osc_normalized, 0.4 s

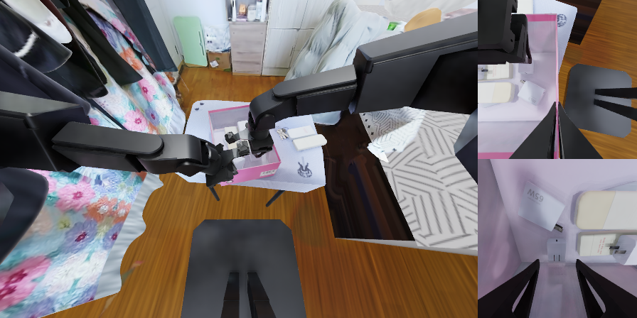R 494 -40 62, 0 -1 -100, 98 21 -1, 57. L 386 37 95, 11 -55 -82, -98 -19 -1, 2. Base. Camera 220 24 472, 49 0 -87, 0 -100 0

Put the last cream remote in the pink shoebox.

[0.039, -0.181, 0.465, 0.191, 0.047, 0.061, -0.15, 0.000, 0.000, 0.000, 0.000, 0.000, 0.000, 1.00, 0.000, 0.000, 0.000]
